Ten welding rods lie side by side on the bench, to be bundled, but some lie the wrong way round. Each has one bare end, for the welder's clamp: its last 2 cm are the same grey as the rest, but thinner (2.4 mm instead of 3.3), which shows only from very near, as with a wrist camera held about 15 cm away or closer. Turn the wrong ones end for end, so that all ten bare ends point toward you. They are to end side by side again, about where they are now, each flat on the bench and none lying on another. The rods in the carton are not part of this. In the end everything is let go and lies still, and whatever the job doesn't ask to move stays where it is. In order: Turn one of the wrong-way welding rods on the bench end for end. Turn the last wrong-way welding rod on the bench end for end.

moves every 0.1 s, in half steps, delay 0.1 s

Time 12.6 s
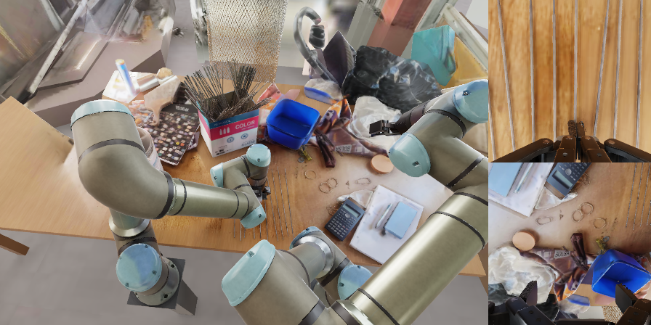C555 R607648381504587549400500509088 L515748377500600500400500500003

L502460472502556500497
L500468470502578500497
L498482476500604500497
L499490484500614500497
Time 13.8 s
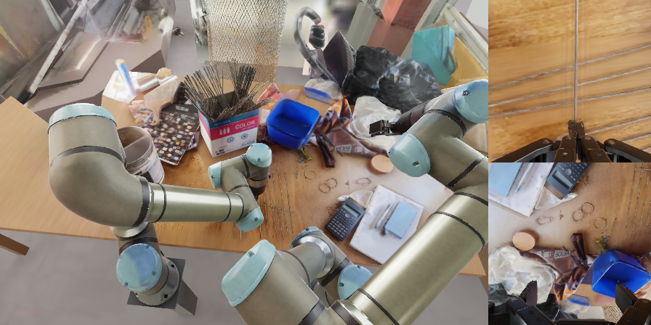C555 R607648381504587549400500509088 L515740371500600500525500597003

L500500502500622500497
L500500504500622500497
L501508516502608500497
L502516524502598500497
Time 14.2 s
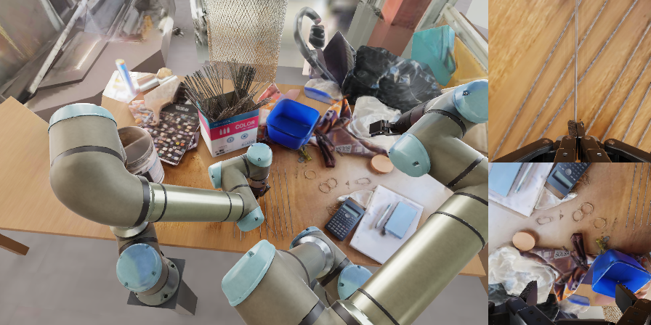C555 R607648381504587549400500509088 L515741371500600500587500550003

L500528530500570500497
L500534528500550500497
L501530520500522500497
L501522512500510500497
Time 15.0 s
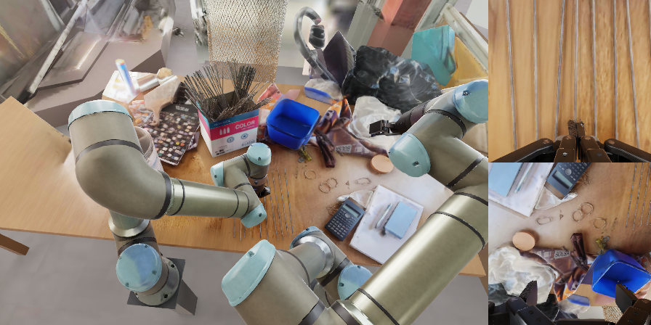C555 R607648381504587549400500509088 L515748377500600500600500498003

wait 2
L500506500
L498512500
L498514500
L496512500
L498508500
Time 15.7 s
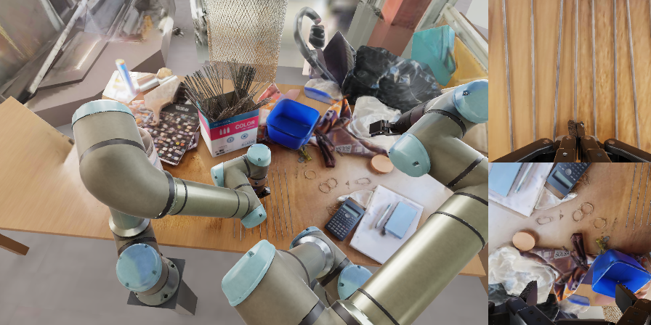C555 R607648381504587549400500509088 L515749377500600500600500498003

L496506498
L498504498500500500514
L498502498500500500512
L498502498500500500512
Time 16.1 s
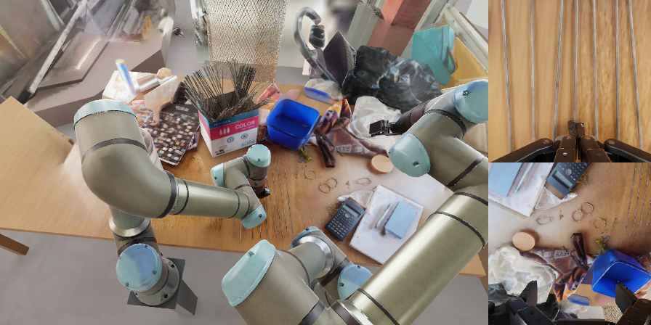C555 R607648381504587549400500509088 L515750377500600500600500498007

L498502498
hold
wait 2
L496488500
L494474500
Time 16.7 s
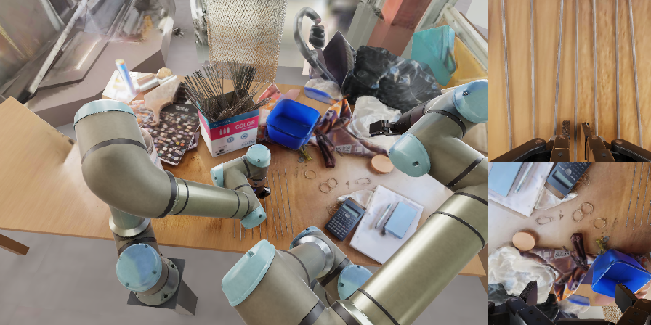C555 R607648381504587549400500509088 L515750377500600500600500498015

L470466502
L448468506
L440482506500498500500
L448492506
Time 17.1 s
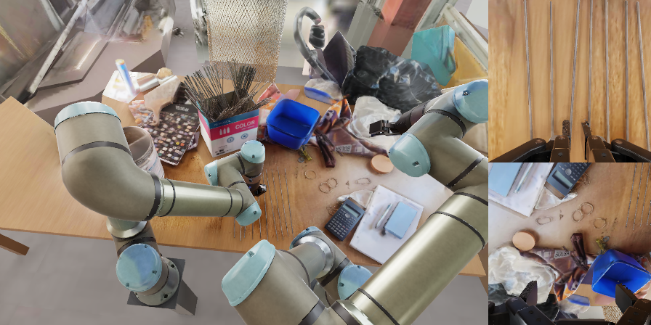C555 R607648381504587549400500509088 L510745377500600500600500498015

L466502502
L478500504
L492500501
L496498500
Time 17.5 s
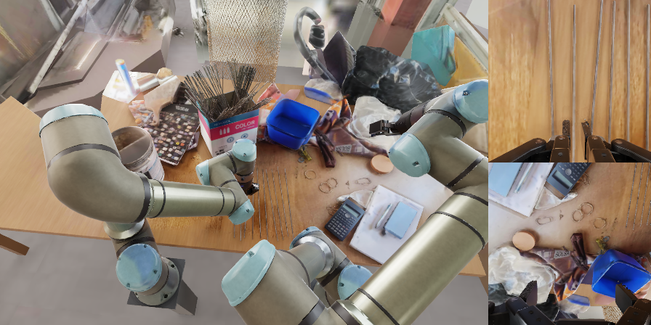C555 R607648381504587549400500509088 L503745378500600500600500499015

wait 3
L500508496
L499518490
L499526488
L499526490
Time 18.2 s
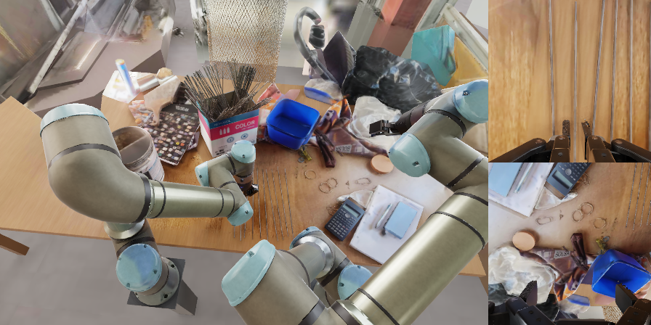C555 R607648381504587549400500509088 L503746377500600500600500499015

L498522494
L498516498
L498510498
L500506500
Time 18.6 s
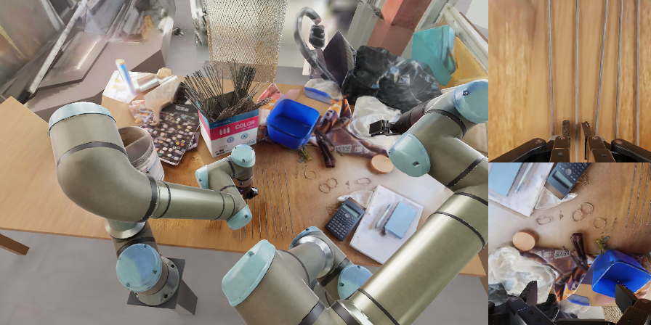C555 R607648381504587549400500509088 L503750376500600500600500499015

L500504500500498500485
L500504500500498500485
L500502500500500500485
hold
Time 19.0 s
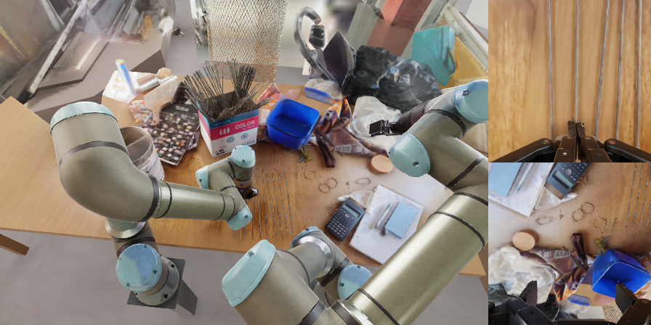C555 R607648381504587549400500509088 L503750376501600500600499499003

hold
hold
hold
L498490500
L498478500
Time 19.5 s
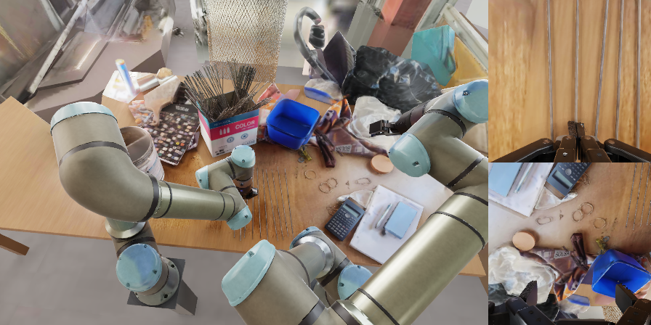C555 R607648381504587549400500509088 L503750376500600500600500499003

L501462488500486500497
L502456478502472500497
L504460468502444500497
L502468468500424500497
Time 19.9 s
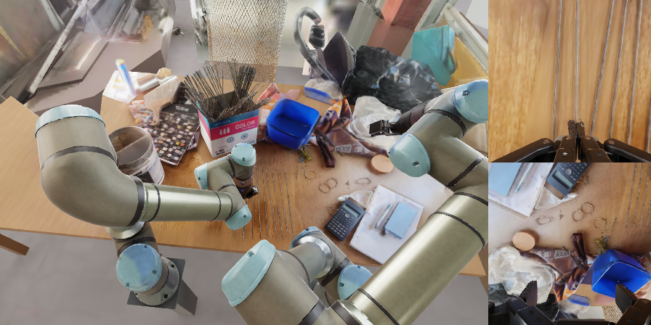C555 R607648381504587549400500509088 L503744373500600500599500511003

L500480474500400500497
L501488482500388498497
L499496492500382500497
L502498498500382500497
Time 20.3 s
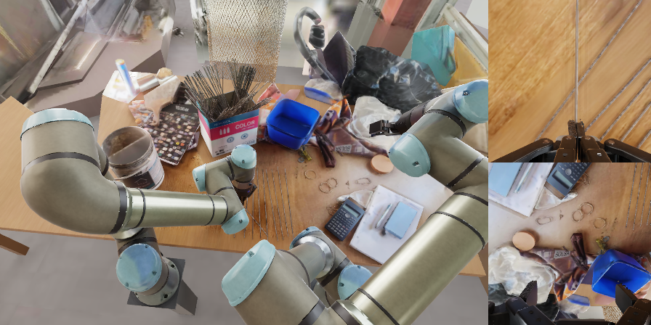C555 R607648381504587549400500509088 L503741369500600500574500568003

L502498500500382500497
L502498502500380498497
L502498502500380498497
L500500500500382500497
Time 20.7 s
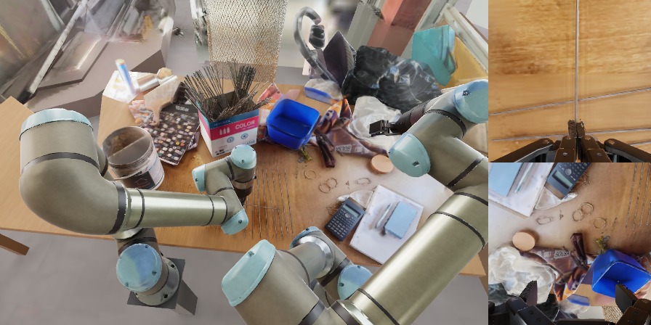C555 R607648381504587549400500509088 L503741369500600500506500600003

L500500500500382500497
L500500500500382500497
L498498504500382500497
L498498506500382500497
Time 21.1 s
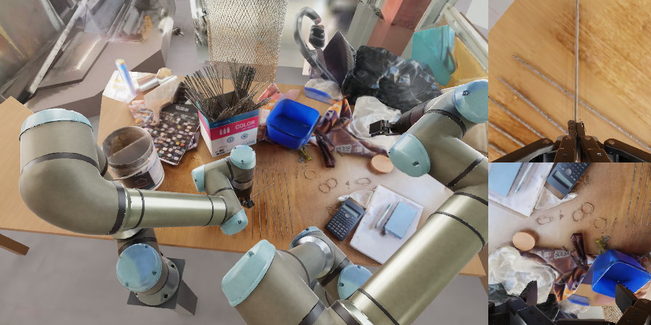C555 R607648381504587549400500509088 L503741369500600500435500576003

L499506516500392500497
L502514524502402500497
L502526530502430500497
L502532530502450500497
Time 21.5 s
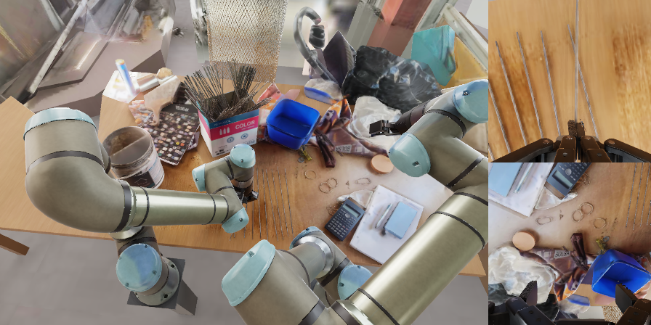C555 R607648381504587549400500509088 L503743372500600500402500519003

L502528522500478498497
L501520514500490500497
L500510506
L498506504
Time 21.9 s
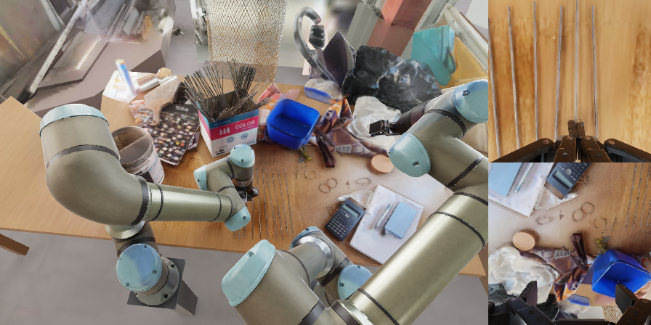C555 R607648381504587549400500509088 L503747375500600500400500504003

L502498504
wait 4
L502506502
L502512500
L502514500
L498512498
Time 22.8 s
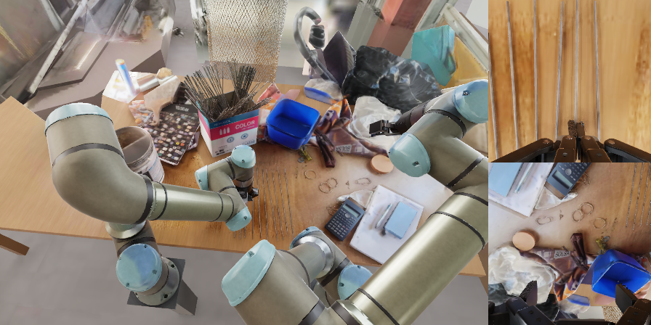C555 R607648381504587549400500509088 L503749375500600500400500503003

L498508500
L498506500
L498502500500500500514
L498502500500500500512
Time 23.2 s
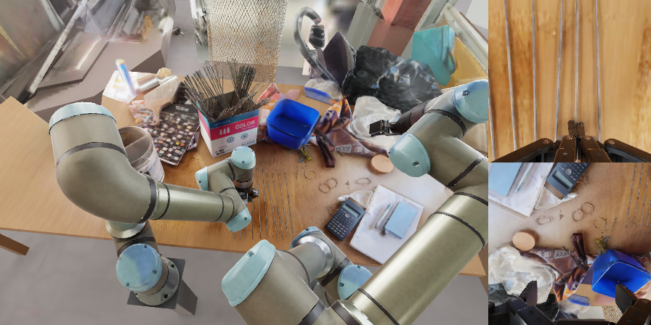C555 R607648381504587549400500509088 L503750375500600500400500503003

L498502500500500500512
hold
hold
hold
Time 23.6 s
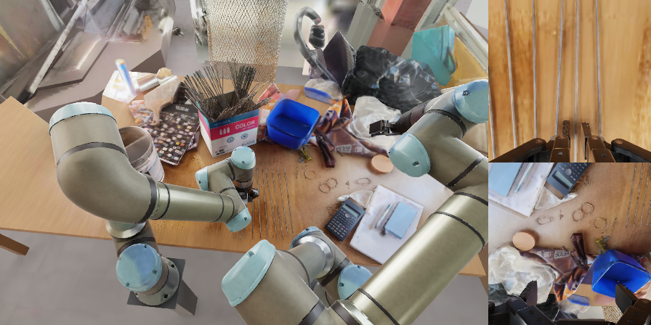C555 R607648381504587549400500509088 L503750375500600500400500503015

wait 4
L500478500
L498454500
L496416500500500498540
L490396499500500498540
L480376497500500498540
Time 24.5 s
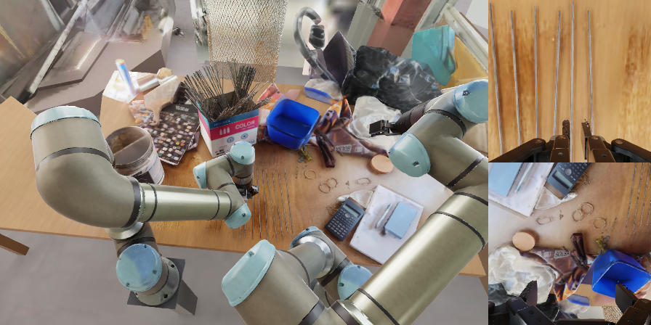C555 R607648381504587549400500509088 L502741375500600500400500503020

L470372496500500500540
L454372495500500500540
L441376494500500500537
L431392493502500498526
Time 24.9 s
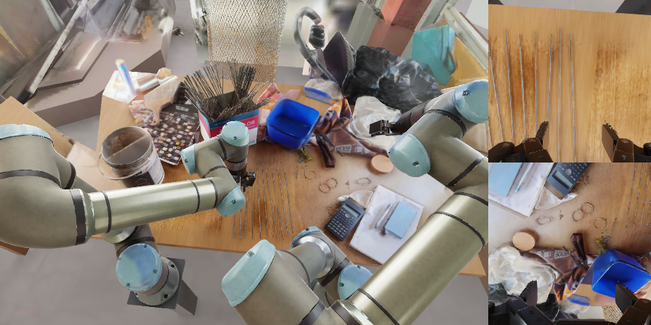C555 R607648381504587549400500509088 L495718374499600500400499503067

L429404493502500498514
L433426493
L439438494
L458464495
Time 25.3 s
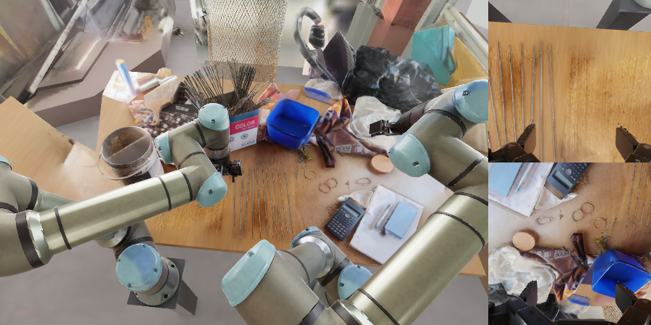C555 R607648381504587549400500509088 L483702373500600500400500503087

L474476498
L490490499
L496494500
hold
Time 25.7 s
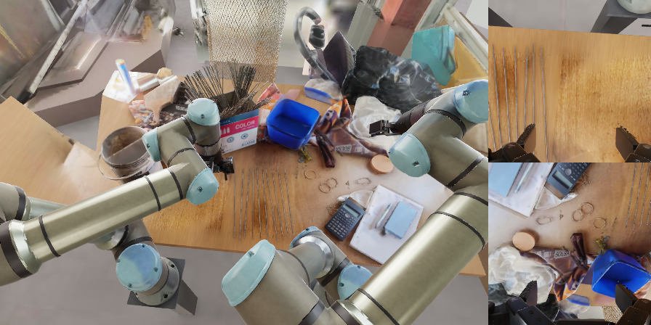C555 R607648381504587549400500509088 L478698372500600500400500503087

hold
hold
hold
hold
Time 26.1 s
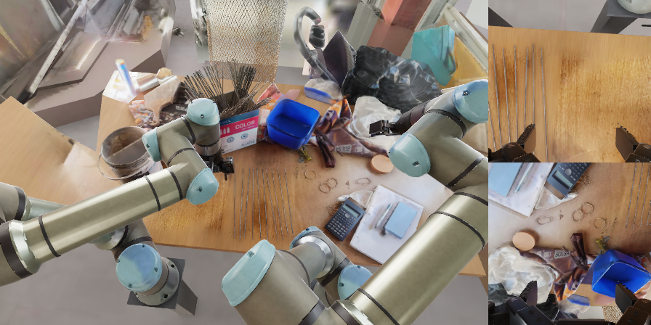C555 R607648381504587549400500509088 L478698372500600500400500503087

hold
hold
hold
hold
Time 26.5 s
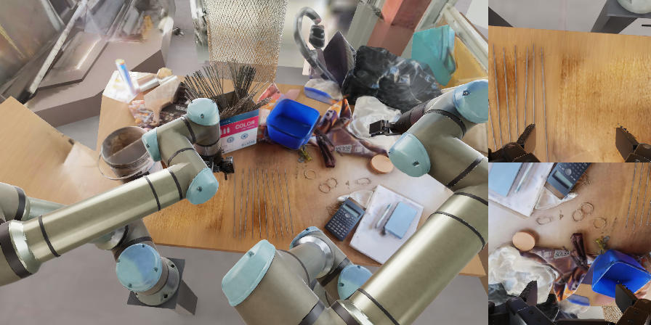C555 R607648381504587549400500509088 L478698372500600500400500503087

hold
hold
hold
hold
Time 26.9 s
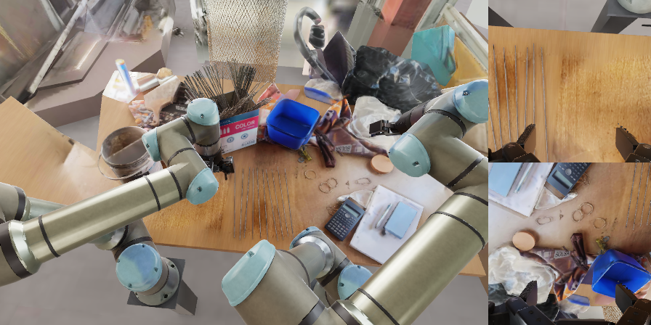C555 R607648381504587549400500509088 L478698372500600500400500503087

done
